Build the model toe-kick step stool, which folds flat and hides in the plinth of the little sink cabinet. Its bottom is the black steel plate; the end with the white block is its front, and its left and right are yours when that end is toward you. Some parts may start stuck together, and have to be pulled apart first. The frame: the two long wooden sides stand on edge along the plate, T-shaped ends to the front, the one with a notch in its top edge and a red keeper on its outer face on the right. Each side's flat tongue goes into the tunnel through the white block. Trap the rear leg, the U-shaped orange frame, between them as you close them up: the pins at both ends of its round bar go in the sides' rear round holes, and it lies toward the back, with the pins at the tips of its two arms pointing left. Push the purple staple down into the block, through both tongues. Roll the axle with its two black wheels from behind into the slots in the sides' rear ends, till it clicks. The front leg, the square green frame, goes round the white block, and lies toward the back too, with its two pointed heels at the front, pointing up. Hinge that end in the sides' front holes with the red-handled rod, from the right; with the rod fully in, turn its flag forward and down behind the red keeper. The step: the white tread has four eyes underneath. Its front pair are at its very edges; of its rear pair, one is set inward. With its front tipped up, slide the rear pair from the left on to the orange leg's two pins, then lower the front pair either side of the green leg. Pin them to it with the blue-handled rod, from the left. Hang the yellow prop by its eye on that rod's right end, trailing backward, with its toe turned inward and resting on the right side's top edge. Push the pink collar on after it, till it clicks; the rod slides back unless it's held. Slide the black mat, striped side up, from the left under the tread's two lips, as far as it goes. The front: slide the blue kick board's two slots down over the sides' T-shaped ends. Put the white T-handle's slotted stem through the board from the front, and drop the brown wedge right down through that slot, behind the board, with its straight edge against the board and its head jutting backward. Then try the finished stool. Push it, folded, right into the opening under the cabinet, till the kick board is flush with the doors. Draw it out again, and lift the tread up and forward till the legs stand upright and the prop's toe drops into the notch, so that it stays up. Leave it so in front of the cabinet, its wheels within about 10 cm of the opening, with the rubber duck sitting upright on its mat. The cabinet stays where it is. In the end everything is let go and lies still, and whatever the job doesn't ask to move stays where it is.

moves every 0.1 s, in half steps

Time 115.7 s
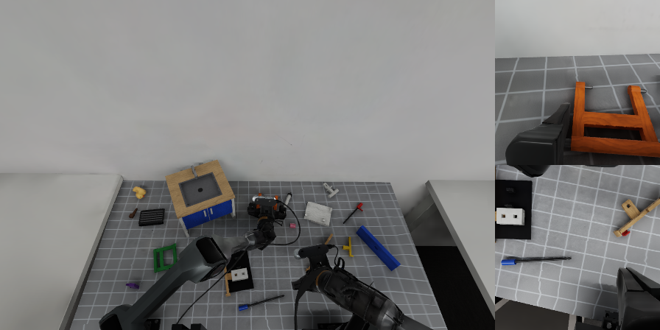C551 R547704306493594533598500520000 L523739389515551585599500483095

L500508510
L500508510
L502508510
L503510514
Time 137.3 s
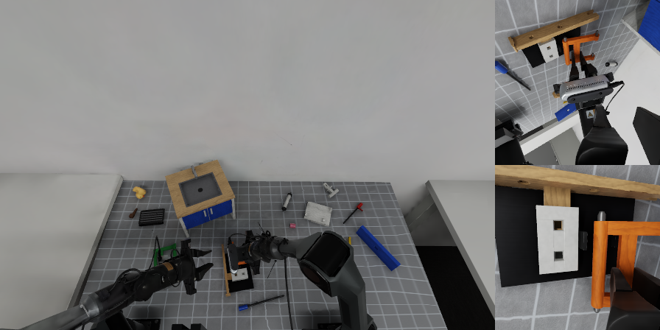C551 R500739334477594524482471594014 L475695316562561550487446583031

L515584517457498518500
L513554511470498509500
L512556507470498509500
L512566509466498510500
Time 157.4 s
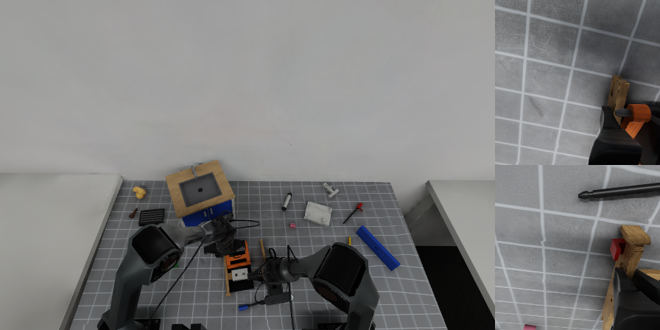C551 R519741317498597524401502485008 L482740334501600500599500516019

R482498503
R484496503
R486496501
R486496501
R488496503
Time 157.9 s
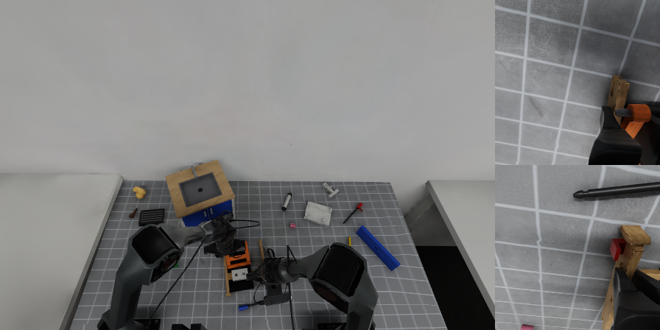C551 R518741317498597524401501485008 L482740334501600500599500516019

R490496502
R494498502
hold
hold
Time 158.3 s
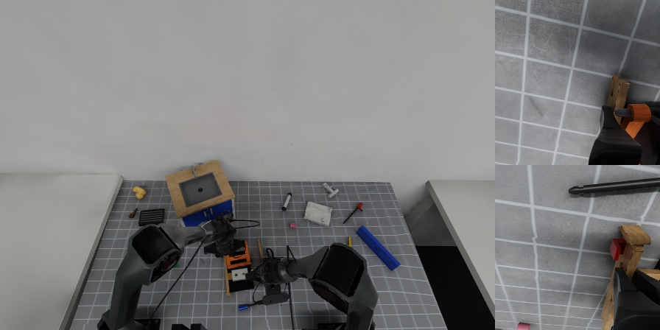C551 R517740317497597525401501484008 L482740334501600500599500516019

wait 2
R494502498 L500498500500502498490
R490502499 L500498500500504498490
R488502499500502502492 L500500500500508496490
R488504499 L498500500502508496490
R494504498
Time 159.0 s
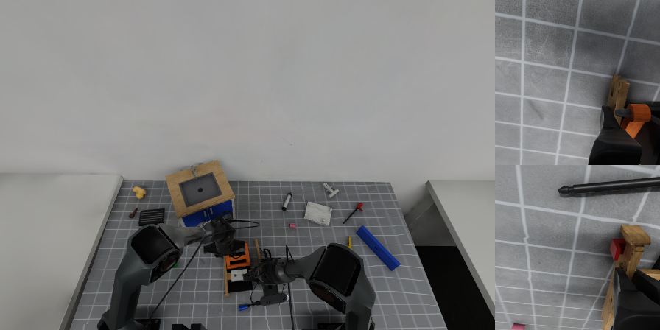C551 R515741317496597525401500483008 L482740334502600500599498512019

hold
hold
hold
hold
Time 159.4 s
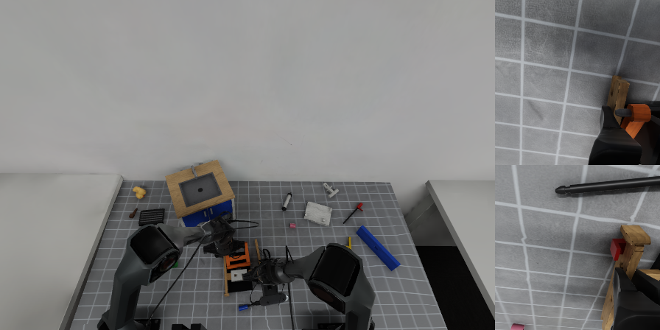C551 R515741317496597525401500483008 L482740334502600500599498512019

hold
hold
hold
hold
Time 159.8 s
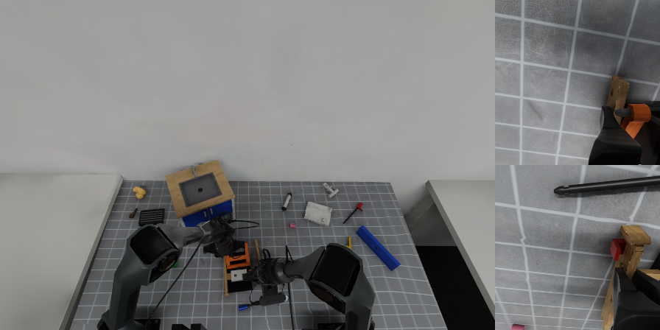C551 R515741317496597525401500484008 L482740334503600500599497511019

hold
R498500496498500500507 L500500500498500500507
R494500492
R496500494
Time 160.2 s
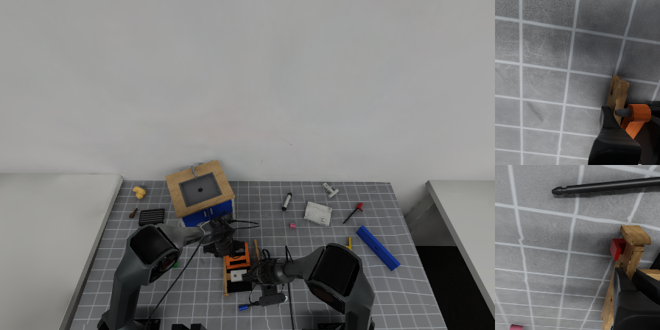C551 R514741316496597525401500483008 L482740334503600500600497509019

R498498494
R500498496
hold
hold
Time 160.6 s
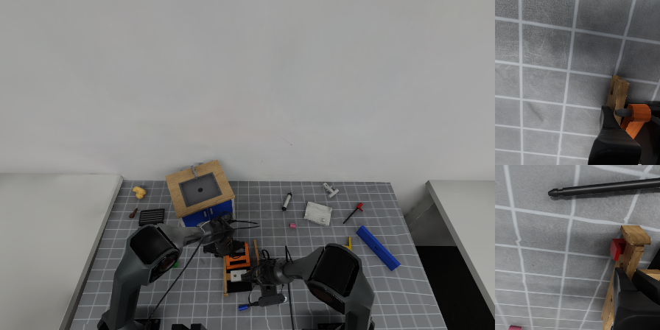C551 R514741316495597524401499484008 L482740334503600500600497509019

hold
hold
hold
hold
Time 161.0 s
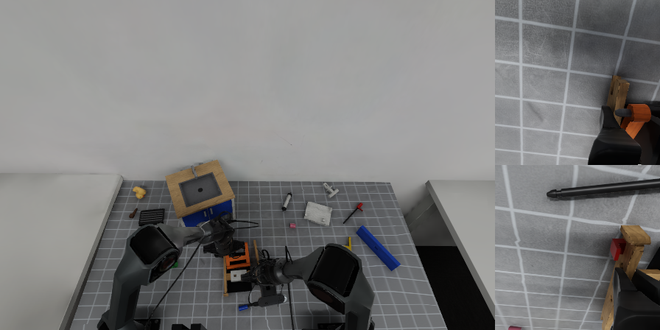C551 R514741316495597524401499484008 L482740334503600500600497509019

hold
hold
hold
R502500498502502500500
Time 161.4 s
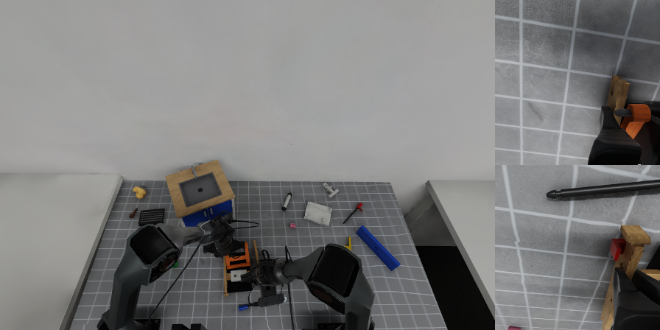C551 R514741315495597524401499483008 L482740334503600500599497510019

R502500494
R502500496
hold
R504500500
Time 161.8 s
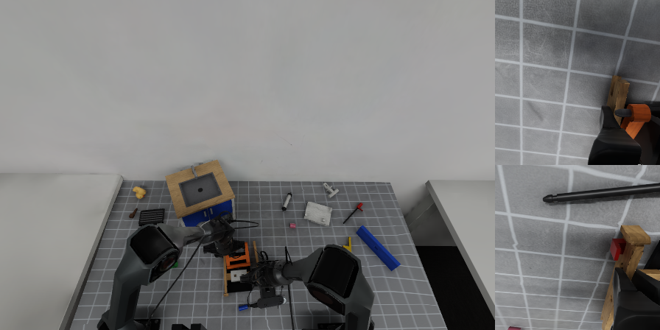C551 R513741315495597525401499484008 L482740334503600500599497510019

R504500500
R500500500
R496500498
R492500498
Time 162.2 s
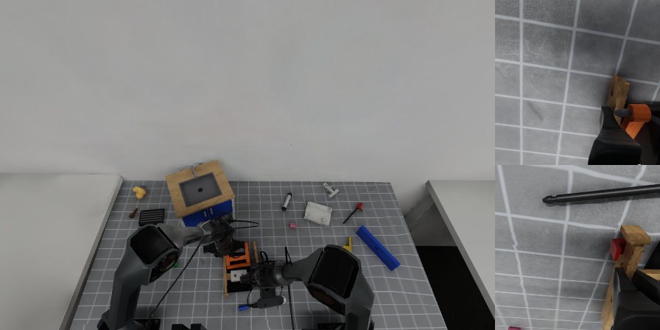C551 R513741315495597525401499484008 L482740334503600500599497510019

R490500499
R486500501
R482500503
R478500503
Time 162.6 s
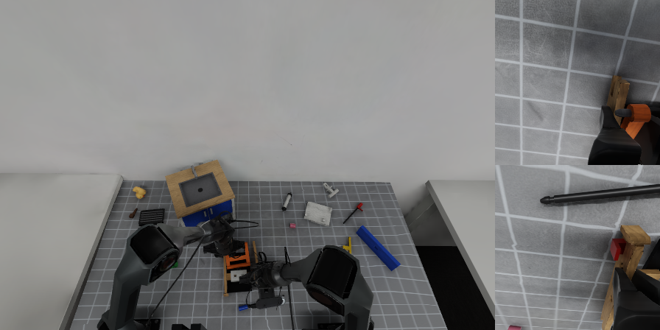C551 R512741315496597525401500485008 L482740334503600500599497510019

R478500503
R482500503
R488500505
R492500504
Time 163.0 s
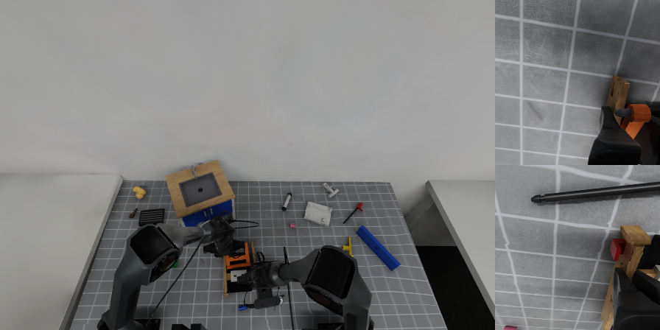C551 R511741314496597525401500484008 L482740334503600500599497510019

R492500504
R492500504
R492500504
R492500504
R492500502
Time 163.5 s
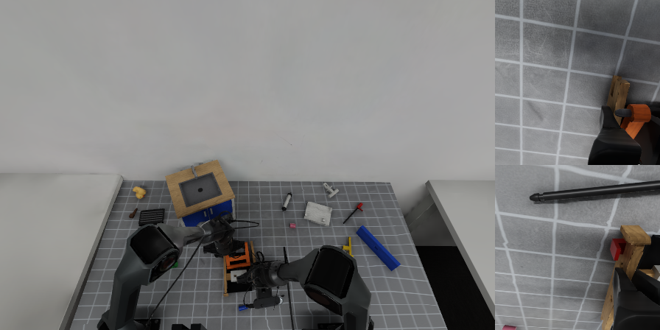C551 R511741315496597525401500484008 L482740334503600500599497510019

R494500502
R496500502
hold
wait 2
L500500500500500500509
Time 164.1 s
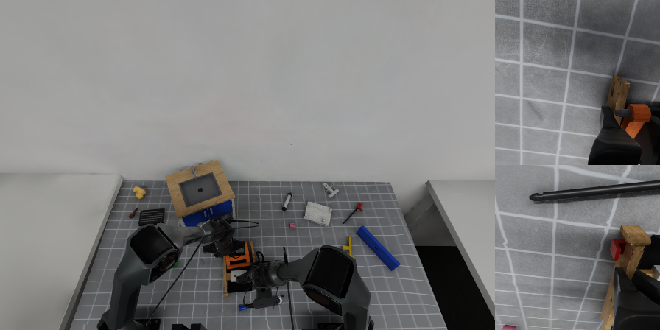C551 R511741315496597525401500484008 L482740334503600500599497511020

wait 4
L500504500
L500508500
L500510498
L500514498
L500518498
L498522500
L498524500
L500528500
L500528498
L500526498
L500526500
L498526500
L498522500
L500516500
L500512498
L500508498
L498508498
L498508498
L498508498
L498508498
L498510498
L498510498
L498508500
L498508500
L498508500
L500508498
L500506498
L500506500
L498508500
L498506500
L500506500
L500506500
R500500500500504500504 L500504500500500500504
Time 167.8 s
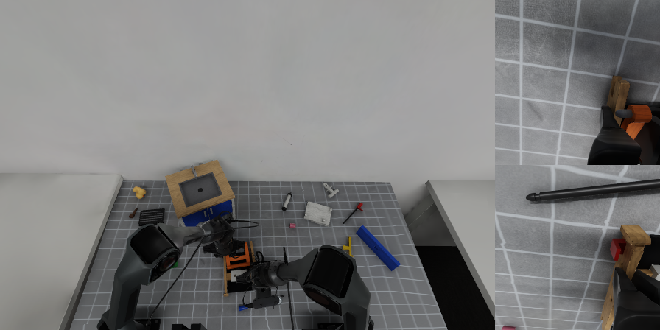C551 R510741315496597525401500484008 L482741334503600500599497511020

R500500498500508500500 L502500500
R500500498500510500500 L502500500500500498514
R500500498498512500500 L500500500500500498510
R500500498498508500500
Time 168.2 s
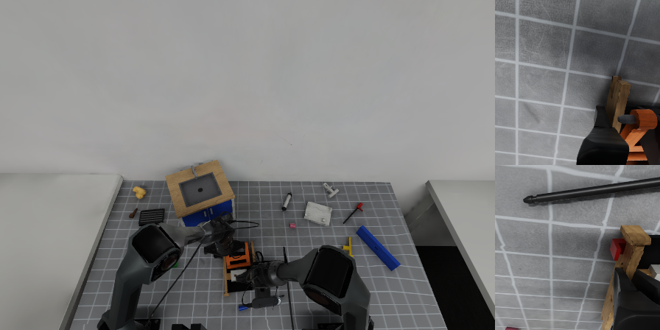C551 R510741315496597525401499487008 L483742334504600499599496512030

L498492500
L498486500500502502500
L500478500500502504500
L498478500
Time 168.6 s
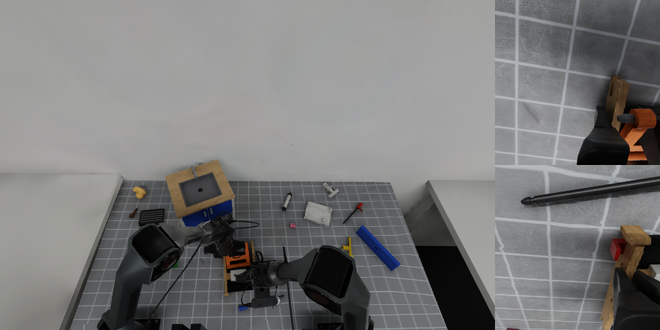C551 R510741315496597525401499489008 L483742334504600499599496512030

L500474504500502504500
L500470504500504506500
L502468504500504506500
L504468504500504504500
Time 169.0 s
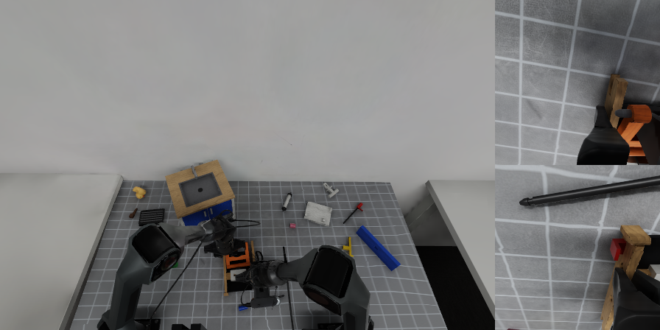C551 R510741315496597525401499489008 L483740334502600498599499513030

L508468504
L506472504
L506474504
L504476504
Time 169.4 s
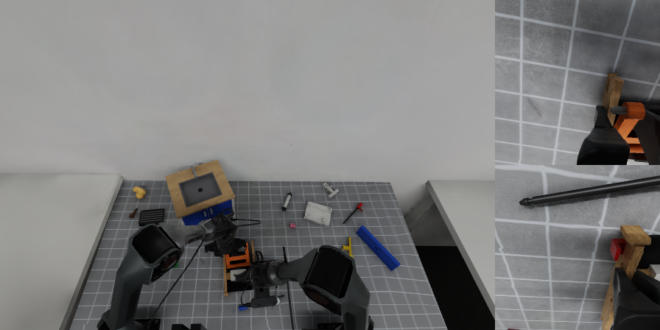C551 R510741315496597525401499489008 L483739334501600497599499512030

L504476504
L504478504
L502478504
L502482504502504502494
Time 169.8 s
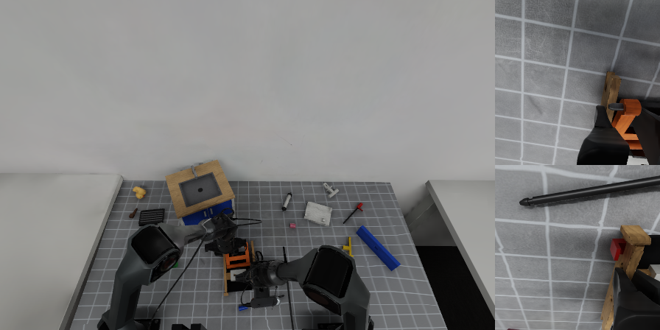C551 R510741315496597525401499489008 L483738334500600497599500512028

L502486504502502502494
L502492502502502502488
L504496502502500500488
L504498502502500498489
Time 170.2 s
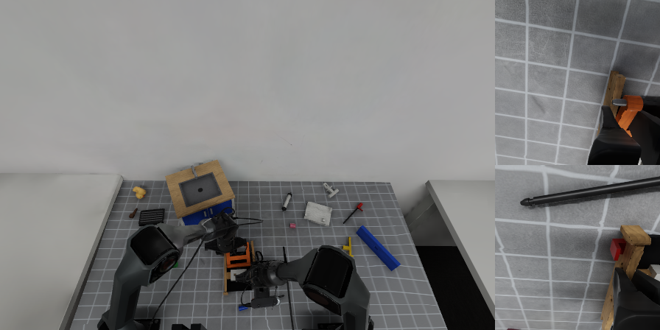C551 R510741315496597525401499489008 L483737334499600498599501511020

L504498500502500498494
L504498500500500498494
L502500500500500500494
L500500498500500500504
L502500500
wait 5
L500500498500502498500
R500500502 L500500500500504496500
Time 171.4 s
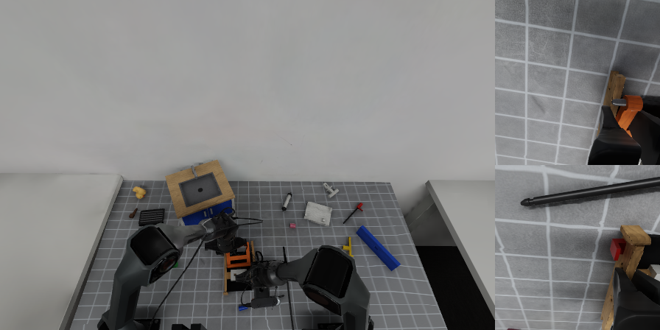C551 R510741315496597525401499489008 L483737334499600498599501510019

L498500498
hold
hold
hold
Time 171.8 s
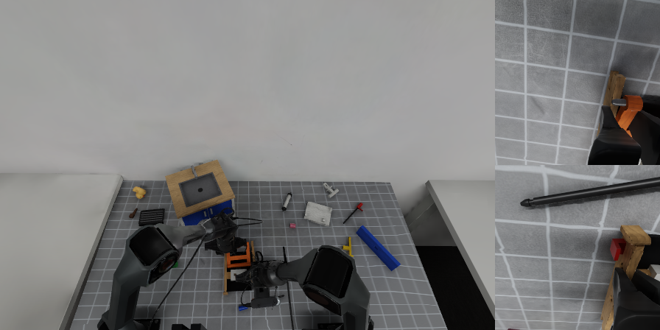C551 R510741315496597524401499489008 L483737334500600499600500509019

hold
hold
hold
hold
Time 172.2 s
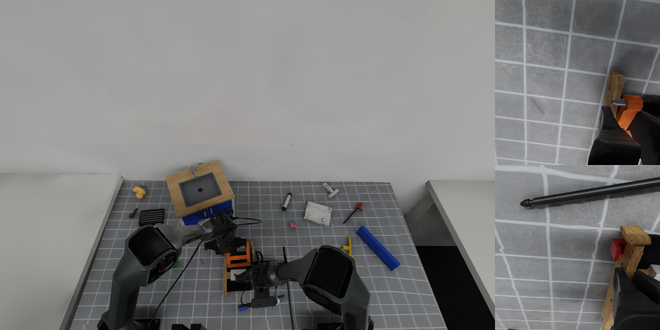C551 R510741315496597524401499489008 L483737334501600499600499509019

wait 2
R496500500
R492500500 L500500500500502504500
R490500500
R486500501
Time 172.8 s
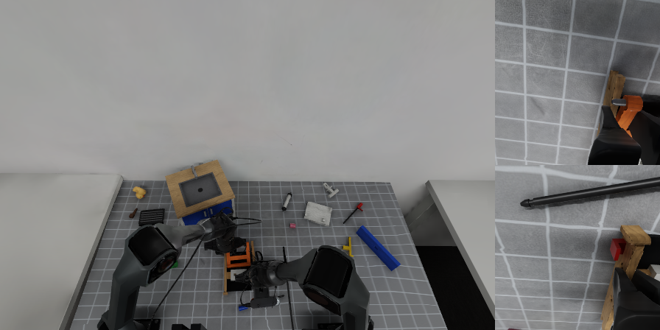C551 R510741315497597524401500490008 L483737334501600499600499509019

R486500501
R484500501
R486500501
R488500501
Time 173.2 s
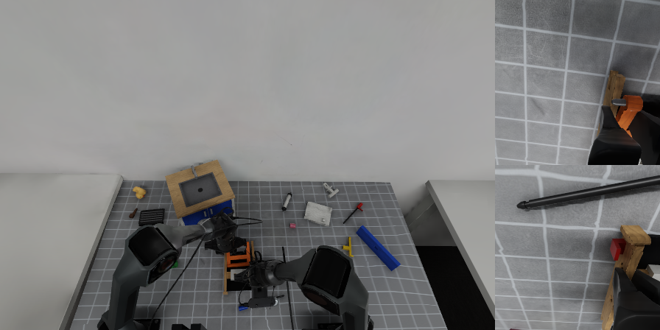C551 R509741315498597524400500492008 L483736335500600499600500508019

R488500501
R488500501
R488500501
R490500500
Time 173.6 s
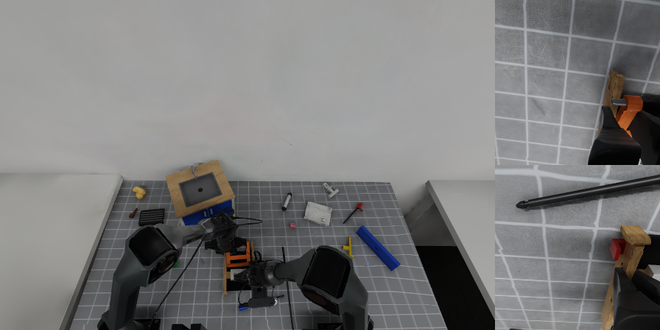C551 R509741315498597524400500492008 L483736335500600499600500508019

R490500500
R492500500
R492500500
R494500500
R494500500
R494500500
R494500500
R496500500
R496500500
R496500500
R496500500
R496500500
R496500500
R492500500
R488500501
R486498501
R482498499
R486498499
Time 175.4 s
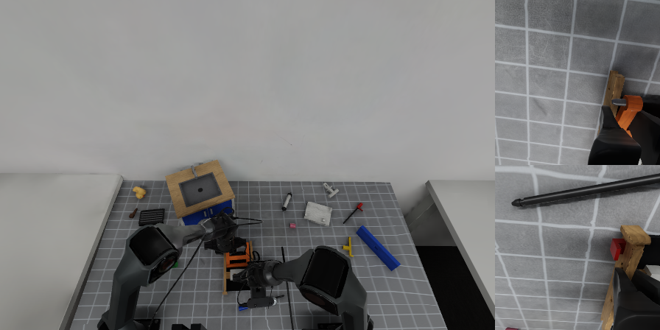C551 R508741315499597524400501491008 L483737335499600499600501508020

R486500499
R488500501
R488500501
R488500501
R488500501
R488500501
R488500501
R488498501
R488500501
R488500501
R488500501
R488500499
R488500501
R488498501
R488500501
R488500501
R486498499 L500500500500500502500
R484496499
R484498499 L502500500500500504500
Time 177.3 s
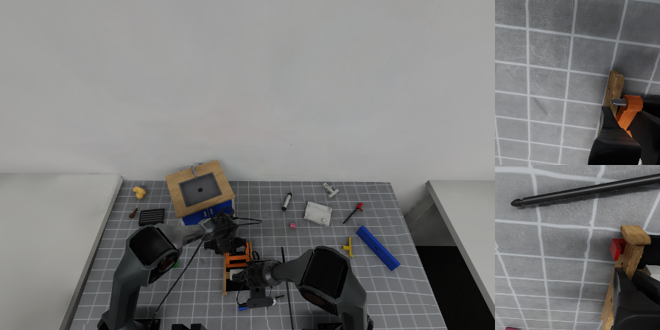C551 R508741314499597524400502491008 L483737334499600498600502507020

R486498501
R486498501
R486498501
R486498501
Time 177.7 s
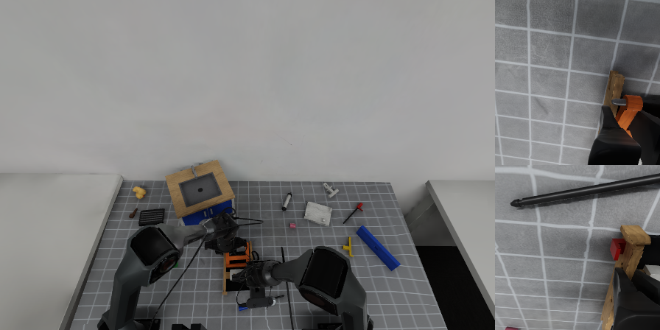C551 R508741314499597524400502491008 L483736334497600498600503507020

R486498501
R486498501
R486498501
R488498501
R488498501
R488498501
R486498501
R488498501
R488498501
R488498501
R486498501
R488498501
R488498501500500504514
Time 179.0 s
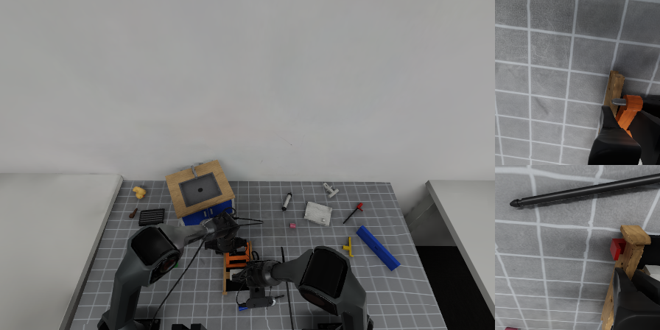C551 R507741314499597524400501490010 L483736334497600499600503507019

R488498501
R492496500502500504496
R498494502502502502490 L494502504
R500496502500502502495 L494502504
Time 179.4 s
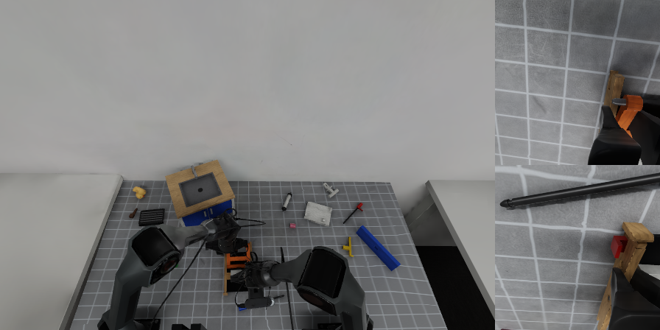C551 R506741314498597524401500490012 L483737334497600499600503506020

R500496502 L496500504
R498496502 L496500504
R498496502 L496500504
R498496502 L496500504
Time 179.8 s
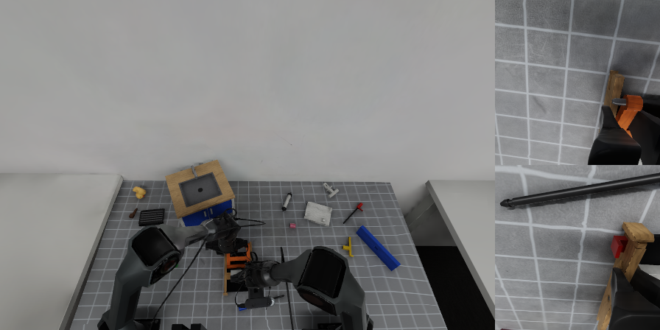C551 R506741314498597524401500490012 L483737334497600498600503506020

R498496502 L496500502
L496500502
hold
R500494500
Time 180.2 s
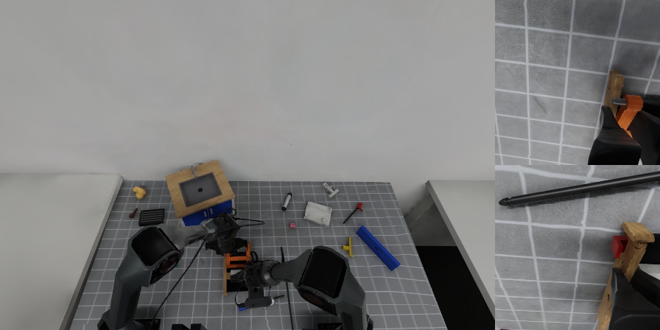C551 R506741314497597524401500490012 L483737334497600498600503507020

R502492500
R502494500
R502494500
R498496500
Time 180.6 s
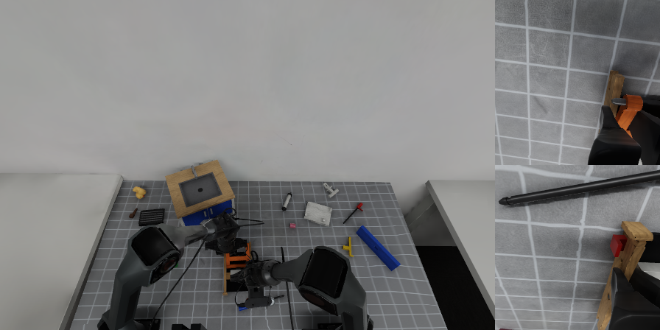C551 R506741314497597524401499490012 L483737334497600498600503507020

R494496498
R492496498
R488496499
R488496499
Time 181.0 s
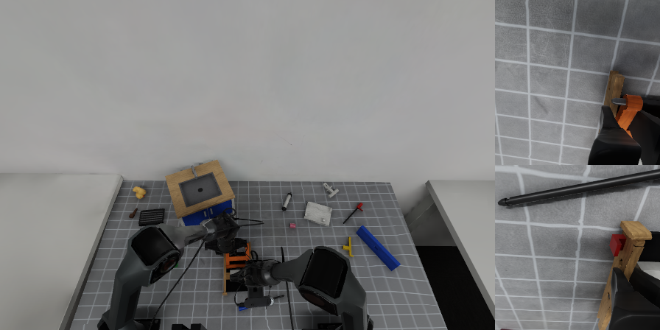C551 R505740314497597524400499491012 L483737334497600498600503507020

R490498499
R490498499
R490498499
R492498498
R490498499
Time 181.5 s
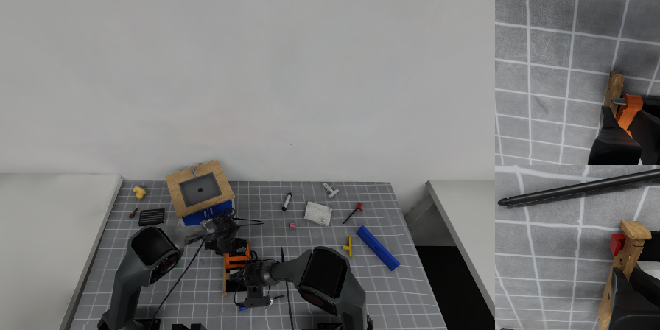C551 R505740314498597524400500491012 L483737334497600498600503507020

R492498498
R492498498
R492498498
R494498500
R494498500 L504498502
R496498500 L504498502
R496498500 L504498502
R496500500
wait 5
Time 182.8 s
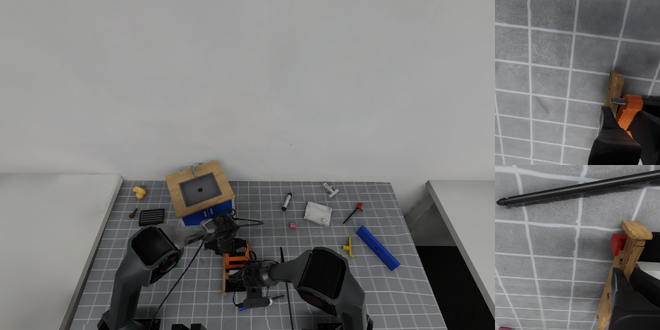C551 R505740314498597524400500490012 L482737334496600498600504507019

R498500500500500500512 L502500500500498500514
R498500500500500500512 L502500500500498500509
R504500502500502498506
R528508499500504490500 L484508491494506506500
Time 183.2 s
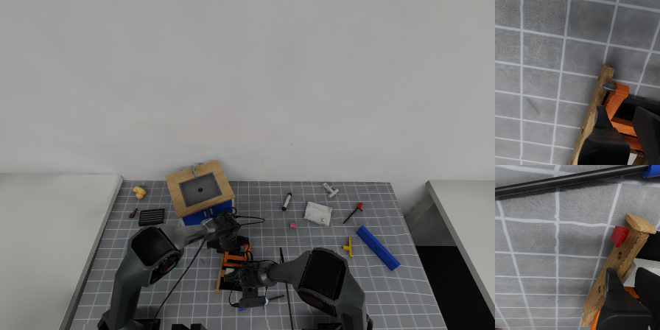C551 R500739314492597525401495488023 L485736336500600500599500510029

R532508498500504490500 L483510489494506506500
R530508501500504490500 L483508489494504506500
R528508499500502490500 L486508491496504504500
R526508497498502490500 L488508493496502504500
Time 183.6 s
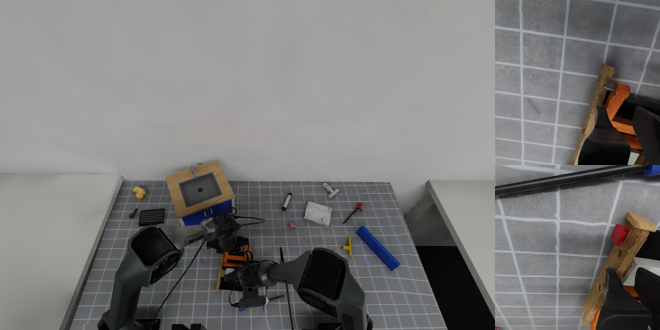C551 R500739315493596525401496488023 L485736335499600500600501508029

R524490491498502492500 L490480495
R519472487498502494500 L492450498
R513462485 L480428497502510504500
R509462486 L472414497508518506500
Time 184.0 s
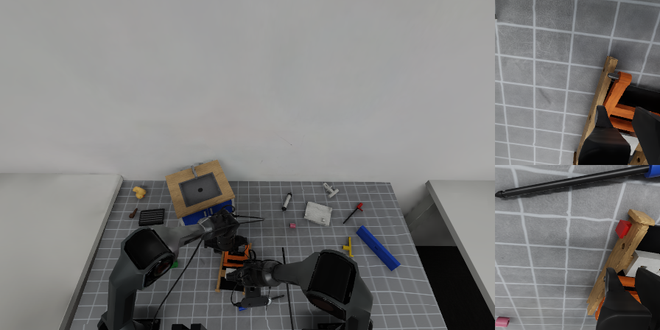C551 R503734314495597526401497490023 L483729334498600499600502506029

R507470486 L470426499510518505500
R506484492498506498511 L454434494510524509500
R504494500498512500511 L443438491513528513500
R500498506498514500506 L441442491513528513500
